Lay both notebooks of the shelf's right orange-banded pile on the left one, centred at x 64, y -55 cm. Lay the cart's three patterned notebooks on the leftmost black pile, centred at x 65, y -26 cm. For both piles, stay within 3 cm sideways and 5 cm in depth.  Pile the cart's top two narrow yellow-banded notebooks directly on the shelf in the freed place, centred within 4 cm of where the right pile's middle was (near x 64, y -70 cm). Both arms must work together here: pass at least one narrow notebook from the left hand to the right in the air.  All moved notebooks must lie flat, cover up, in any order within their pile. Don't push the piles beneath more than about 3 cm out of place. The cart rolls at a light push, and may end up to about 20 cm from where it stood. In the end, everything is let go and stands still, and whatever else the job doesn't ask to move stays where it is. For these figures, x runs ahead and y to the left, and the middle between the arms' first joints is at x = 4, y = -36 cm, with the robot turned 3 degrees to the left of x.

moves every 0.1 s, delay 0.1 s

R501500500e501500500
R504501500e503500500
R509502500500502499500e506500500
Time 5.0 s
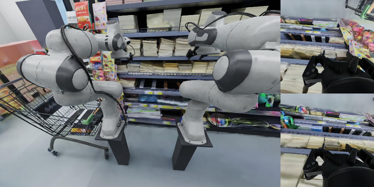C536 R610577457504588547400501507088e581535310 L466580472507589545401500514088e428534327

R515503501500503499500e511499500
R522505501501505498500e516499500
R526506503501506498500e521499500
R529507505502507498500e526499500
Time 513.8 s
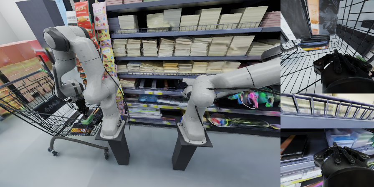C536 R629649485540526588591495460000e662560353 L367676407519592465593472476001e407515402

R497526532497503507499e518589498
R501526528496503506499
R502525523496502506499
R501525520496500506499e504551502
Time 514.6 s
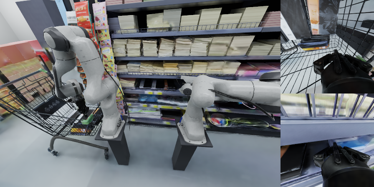C536 R632651497543525587590498456000e668587352 L367676407519592465593472476001e407515402

R499523495495499506499
R501522493495499506499
R502522491495499506499
R503522490495499505499
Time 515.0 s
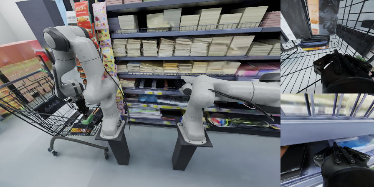C536 R633651497543526587590498457000e668588351 L367676407519592465593472476001e407515402

R504521490495499505499
R504521490495499505499
R503520489496500505499
R504520489496500504499
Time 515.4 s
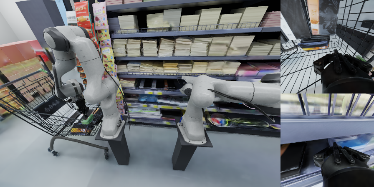C536 R634651496542526587590498456000e667588349 L367676407519592465593472476001e407515402

R503520488496499504499
R503519488496499504499
R503519487496499504499e496503486
R503518487496499504499e496502486
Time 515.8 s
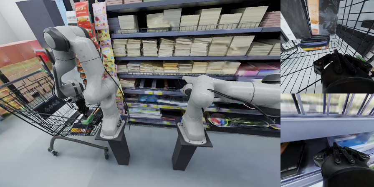C536 R635652494543527587590498456000e667588347 L367676407519592465593472476001e407515402

R502518488496499504499
R500518489496499504499
R498518491496499504499
R497518491496499504499
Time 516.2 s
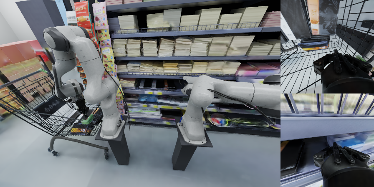C536 R637652494543527586590498456000e666588345 L367676407519592465593472476001e407515402

R496518492496499504499
R497515493497499504499
R497510496498499503499
R498505499
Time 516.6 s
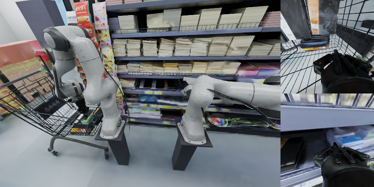C536 R636656491541530586590499457000e666588344 L367676407519592465593472476001e407515402

R498502501
R498500502
R499500502
R499500502
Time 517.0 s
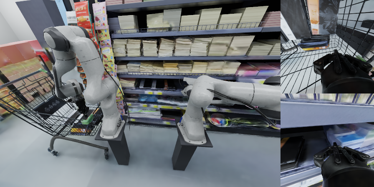C536 R636656491541531586590500457000e665588343 L367676407519592465593472476001e407515402

R499500502
R499499502
R499499503
R499499503
R499499503
R499499503
R500499502
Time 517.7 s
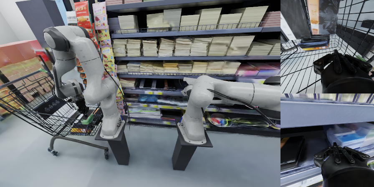C536 R635656491541531586590500457000e666588344 L367676407519592465593472476001e407515402

hold
hold
hold
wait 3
R496500499
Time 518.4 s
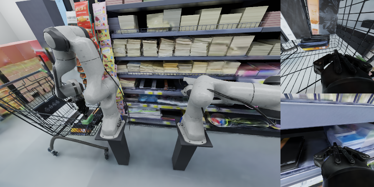C536 R636656492541531586590500457000e666588344 L367676407519592465593472476001e407515402

R492499498
R490496490
R490493481
R494490469
R500487459
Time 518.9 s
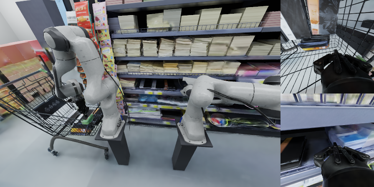C536 R632655490539531587591502458000e664587341 L367676407519592465593472476001e407515402

R515482456502501498499
R527479457505499497499e468472437
R531479463506498497499e467474442
R537480469509497496499
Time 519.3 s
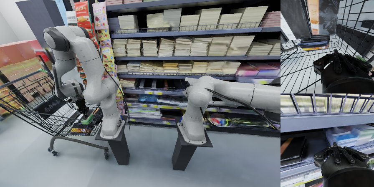C536 R638651481539529588591503459000e659584331 L367676407519592465593472476001e407515402

R539480476511495496499
R541482481513494496499
R534487486510495497499
R536487488511494497499e481509475
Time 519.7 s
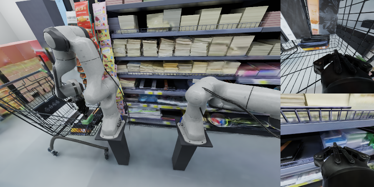C536 R651647475534517592593504464000e651582318 L367676407519592465593472476001e407515402

R536485490513493498499
R541483490515492498499
R537483485515489503499
R530481482515486507499e470532469
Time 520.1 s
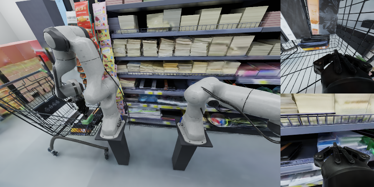C536 R659644472524508597597507475000e646584313 L367676407519592465593472476001e407515402

R520482481512485512514e475508476
R510482482510483515500e484474488
R500484483507479517500e493445500
R493486481505476518495e498424511
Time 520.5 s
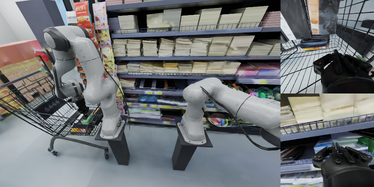C536 R666642467513499599597520488015e641586308 L367676407519592465593472476001e407515402

R488486478503474520495e501411520
R483489476502471521500e503408527
R479494475499470523505
R479499476497471521500
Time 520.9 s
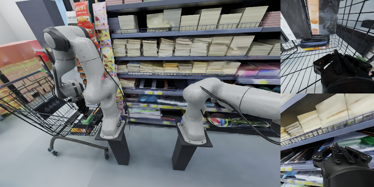C536 R667637463492493599592538510010e641572311 L367676407519592465593472476001e407515402

R481499477497473519505
R483498477497474517500
R484497475497476517505
R484496474496476517500
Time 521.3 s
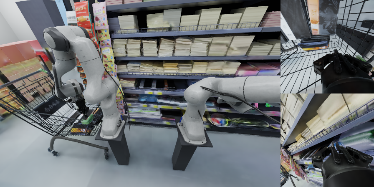C536 R664636458471492595578556529015e644559318 L367676407519592465593472476001e407515402

R482494474495476517506e507474528
R480494475493476516500e508476528
R477494476492476515506
R474494476491475514500
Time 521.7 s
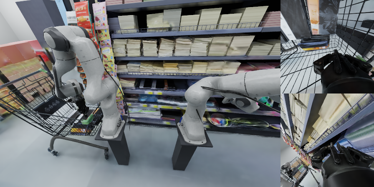C536 R661634454454489588559570539022e646555325 L367676407519592465593472476001e407515402

R472494476490475514505
R471494475489476514500
R470494474489476514506
R469494473488476513500e505482528
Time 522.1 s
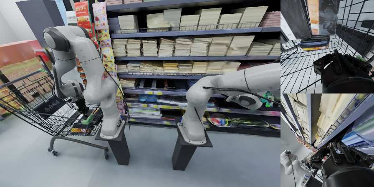C536 R655631450437489577538582542027e649551331 L367676407519592465593472476001e407515402

R468495472487476512506e503480529
R467495471486476510500
R464495470485476508506 L501507488
R462495468484476506500 L502514476
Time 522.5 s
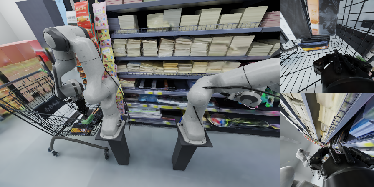C536 R645629446422490562516592535035e650547339 L367676406519592464593472476001e406515402

R460495466484476504505 L504524467
R458495465484475503500 L505532463
R456495465485474502505e491472534 L507540467
R453495466487473501500e491473536 L507544472
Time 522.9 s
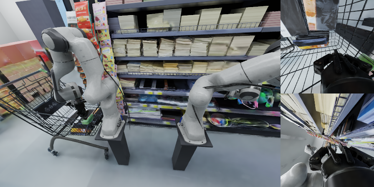C536 R634627441410495544506597523040e650542346 L368683396519592464593471476001e400518403

R452496466488473500500 L507545482
R451497466489473500500 L506545489
R451496466490472500500 L503540496
R451496466491472500500 L500535500
